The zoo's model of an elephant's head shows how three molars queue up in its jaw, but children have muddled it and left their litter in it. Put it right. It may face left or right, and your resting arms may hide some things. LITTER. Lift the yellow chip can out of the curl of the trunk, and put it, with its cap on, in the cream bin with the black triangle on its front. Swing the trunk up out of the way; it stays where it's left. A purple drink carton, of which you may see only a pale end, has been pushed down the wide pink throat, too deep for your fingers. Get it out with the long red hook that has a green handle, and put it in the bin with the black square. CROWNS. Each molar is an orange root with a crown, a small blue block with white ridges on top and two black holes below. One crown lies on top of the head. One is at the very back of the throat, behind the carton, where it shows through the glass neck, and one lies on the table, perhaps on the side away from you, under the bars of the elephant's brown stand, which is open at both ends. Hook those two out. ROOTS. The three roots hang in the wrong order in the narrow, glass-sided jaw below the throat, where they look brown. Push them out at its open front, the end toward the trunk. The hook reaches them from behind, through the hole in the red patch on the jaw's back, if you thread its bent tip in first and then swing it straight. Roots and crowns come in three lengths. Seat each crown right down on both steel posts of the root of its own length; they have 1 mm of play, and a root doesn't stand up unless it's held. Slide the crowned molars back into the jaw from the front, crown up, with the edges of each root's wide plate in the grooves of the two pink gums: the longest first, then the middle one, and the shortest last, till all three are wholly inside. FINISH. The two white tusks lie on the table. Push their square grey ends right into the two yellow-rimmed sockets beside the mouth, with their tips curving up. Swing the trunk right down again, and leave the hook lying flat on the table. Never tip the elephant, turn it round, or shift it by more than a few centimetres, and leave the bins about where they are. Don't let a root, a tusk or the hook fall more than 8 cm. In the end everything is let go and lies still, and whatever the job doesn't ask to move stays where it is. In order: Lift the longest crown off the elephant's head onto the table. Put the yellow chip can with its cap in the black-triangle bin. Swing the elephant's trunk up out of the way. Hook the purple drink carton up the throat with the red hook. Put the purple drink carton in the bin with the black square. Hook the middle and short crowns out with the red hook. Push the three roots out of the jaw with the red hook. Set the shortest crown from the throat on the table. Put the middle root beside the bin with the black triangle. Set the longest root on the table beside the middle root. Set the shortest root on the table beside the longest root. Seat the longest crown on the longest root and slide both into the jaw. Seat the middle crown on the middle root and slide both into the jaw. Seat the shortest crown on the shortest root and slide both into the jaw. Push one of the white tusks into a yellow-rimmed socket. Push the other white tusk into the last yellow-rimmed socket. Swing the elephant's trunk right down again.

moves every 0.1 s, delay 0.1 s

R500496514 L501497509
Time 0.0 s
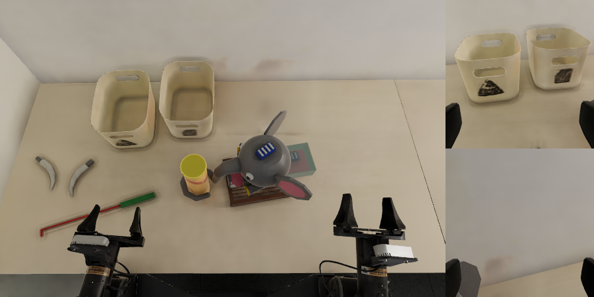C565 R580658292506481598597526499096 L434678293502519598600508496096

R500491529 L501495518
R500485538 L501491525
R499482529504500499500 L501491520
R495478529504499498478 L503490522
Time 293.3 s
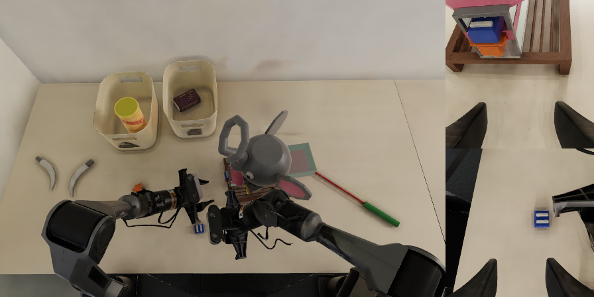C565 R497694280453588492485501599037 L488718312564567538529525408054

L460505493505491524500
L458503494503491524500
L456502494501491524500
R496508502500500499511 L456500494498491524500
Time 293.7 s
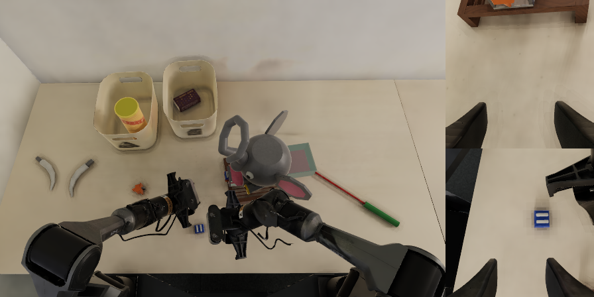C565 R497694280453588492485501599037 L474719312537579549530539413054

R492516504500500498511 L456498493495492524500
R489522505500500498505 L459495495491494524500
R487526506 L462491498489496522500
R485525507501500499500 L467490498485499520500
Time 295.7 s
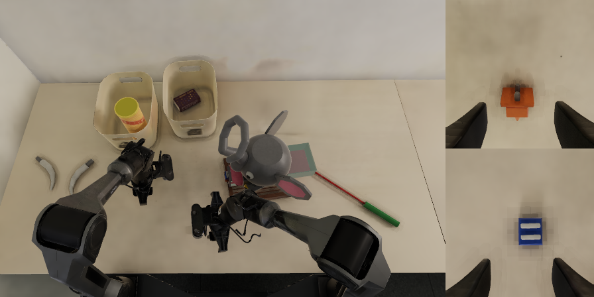C565 R488717286461591490485504599048 L436717317476597501513505401054

R495504500 L490501497497502503500
R496504499 L492501497497501502500
R496503499 L493501497498501502500
R496503499 L493500496
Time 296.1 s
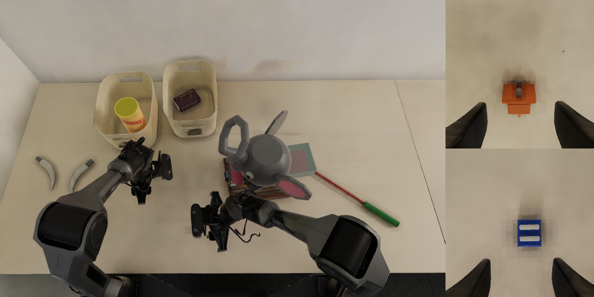C565 R487717286460591491485504599048 L435718317475597500513504401054

R497503500 L493500496498501502500
R498502500 L494501496
L496501496
L498501497
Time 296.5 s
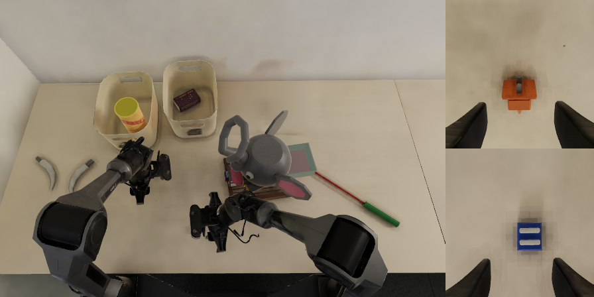C565 R486718286460591491485503599048 L434717317474596500512503401054

L499501497
L499501498
hold
hold
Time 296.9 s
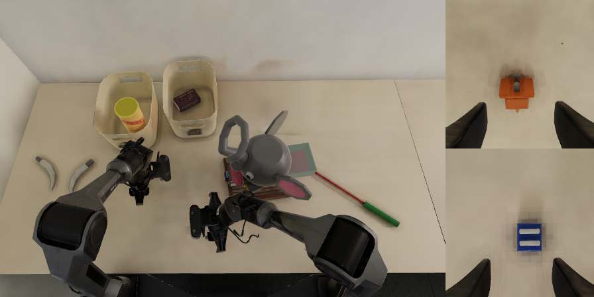C565 R486718286460591491485503599048 L433718317473596499512502401054

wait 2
R497507502500501499495 L500504501499500502500
R494512504500501499495 L499508501499500504500
R493515506 L499511501499499505500
R495513505 L500509502500499505500
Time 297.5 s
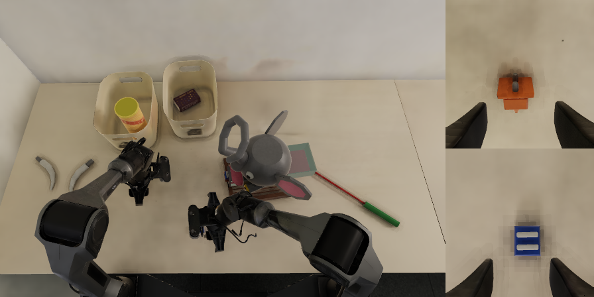C565 R485720286461591491485503599044 L432719316471596498511501401054

R495510503 L501509503500499504500
R496508502 L501508503501500504500
R496508501 L502508504501500504500
R496508500 L502507504501500503500
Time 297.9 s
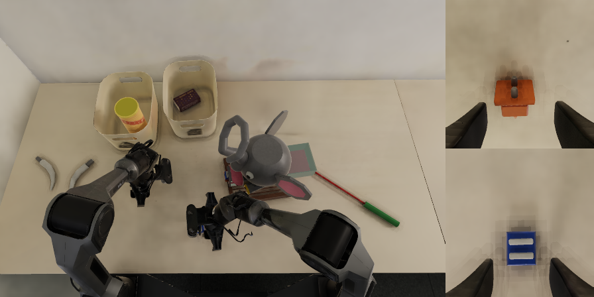C565 R483724287461592491486504599044 L431722316465594496512500401054

R496508499 L503508504501500503500
R496506499 L503507505
R498504500 L503504505
L504502505
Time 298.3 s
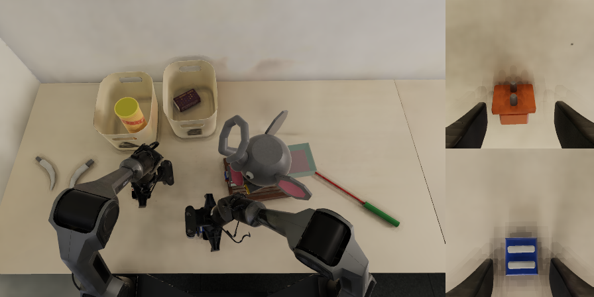C565 R482727287461592491486504599044 L431725316462592495512499401054

L504501505
L505501505
L504501505
L504500504
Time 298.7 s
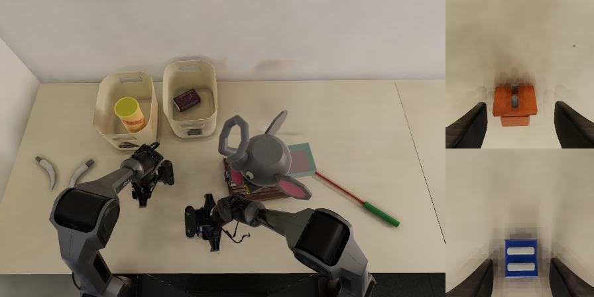C565 R482727287461592491486503599044 L431725316462592495512500401054

L502500503
L502499503
L501499502
hold
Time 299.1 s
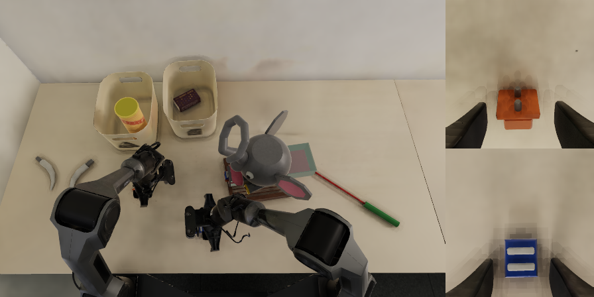C565 R482727287461592491486503599044 L432725317462592497512501401054

hold
hold
R500500500500500500475 L500500500500499501472
R500500500500500500475 L500500500500499501472
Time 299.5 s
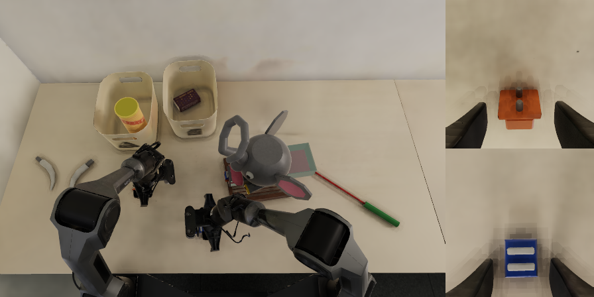C565 R482727287461592491486503599037 L432725317462592497512501401047

R500500500500500500488 L499500500499500501486
R500500500500500500494 L499500499499500500494
R500500500500500500494 L499500498499500500494
R500500500500500500494 L499500498499500500494
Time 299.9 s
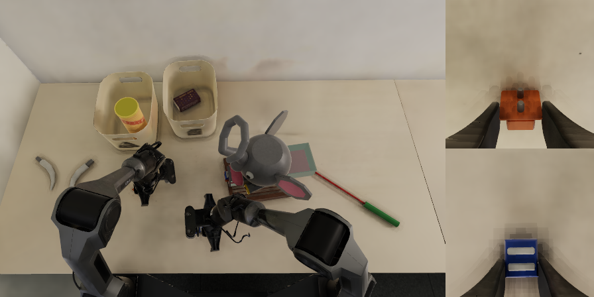C565 R482727287461592491486503599025 L432725317462592497512502401033

R507481499500500502504 L505486495502501499504
R515462498500500504500 L511472492505502498500
R525457496499500506500 L517475488509504495500
R534462495498499506500 L520486486512504493500
R536472493497499506500 L521497486513504492500
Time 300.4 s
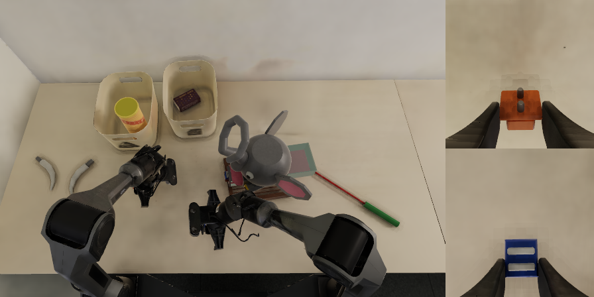C565 R486716288455589494487500599025 L435719315463593504509508401033

R536474492497498506500 L521500490514503490500
R536473492497498507500 L520500493515502489500
R535473492497498507500 L518500494515502489500
R523483492497499505500 L519500495516502487500
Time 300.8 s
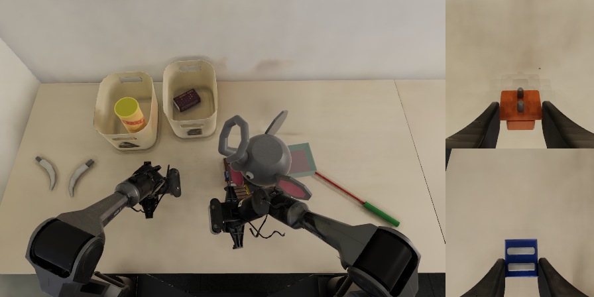C565 R497706287448585493486500599025 L441719311473595517507520402033

R512492492497499502500 L521500495518502484500
R506498493497499500500 L522499496518501481500
R505500494 L523498497518501480500
R505500495 L524496498517501479500
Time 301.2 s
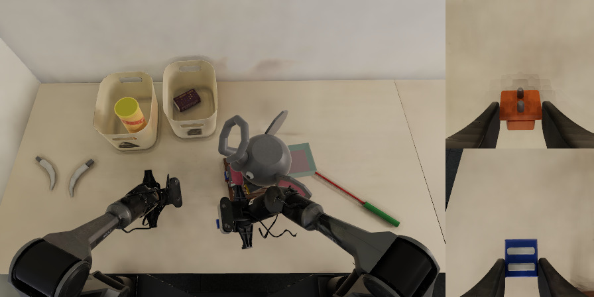C565 R500703287445583492485500599025 L447720308488593534510535407033

R504500495 L524495498515501477500
R503500495 L526494497513502476500
R502500497 L526492497511502475500
R502501498 L527491495509502474500
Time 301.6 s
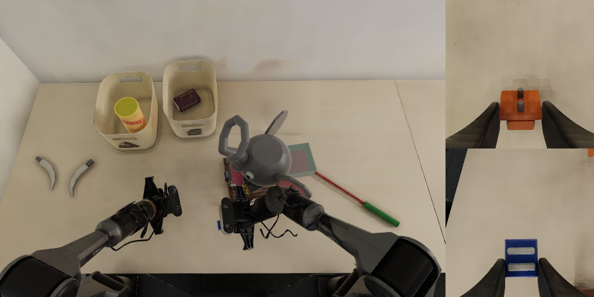C565 R501703286445583490485502599025 L454720307509588547517545412033

R501501500 L528489494506502473500
L530488489503505473500
L531488485500507473500
L531488481498508474500
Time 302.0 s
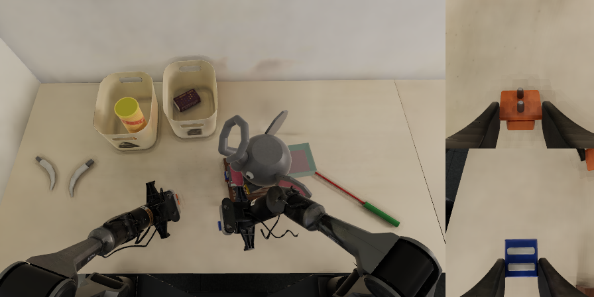C565 R501703285445583490485502599025 L462718304533580551526544414033

L531488478496508475500
L530489474492509476500
L528490471490510477500
L526489468488511478500
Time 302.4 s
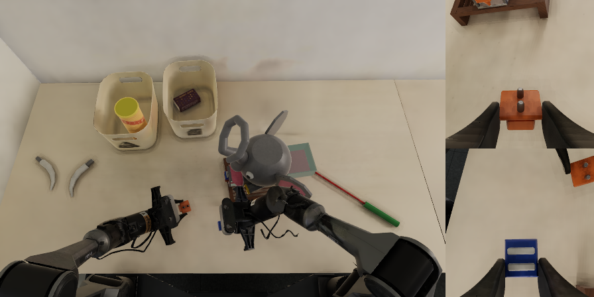C565 R501703285445583490485502599025 L471714298556570543528533410033

L524488466488512479500
L517490475491508485500
L515490477491508486500
L514490478490507487500
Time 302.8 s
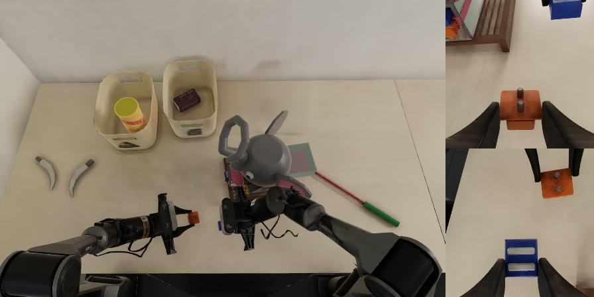C565 R501703285445583490485502599025 L477711290573562529522519404033

L513490478490507487500
L514492484493505490500
L515494490495503493500
L514496494497501495500
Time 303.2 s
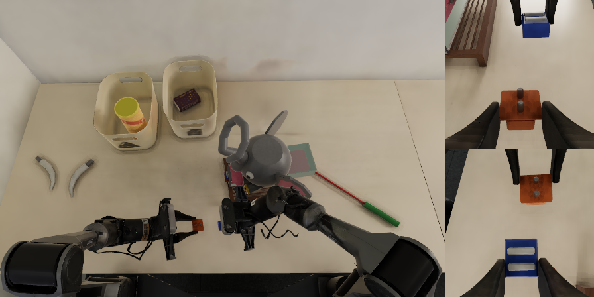C565 R501703285445583490485502599025 L480710284580557518516509402033

L514495497497500495500
L513495498498500495500
L512495499498500496500
L512495500499500496500
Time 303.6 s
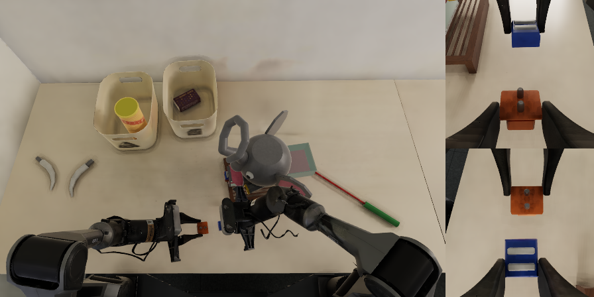C565 R501703285445583490485502599025 L483710283581556516515506401033

L510495500499500496500
L507496501499499497500
L504495501500499497500
L503495501
